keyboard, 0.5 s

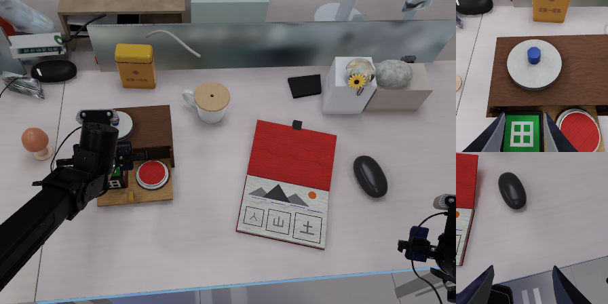R 430 696 232, 10 77 64, 99 0 -15, 59. L -208 742 423, -10 70 71, 99 1 12, 41. Camera 865, 6 86 50, 100 -7 0

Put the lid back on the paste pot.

L> d4 r10 w29 k3 l1 x1
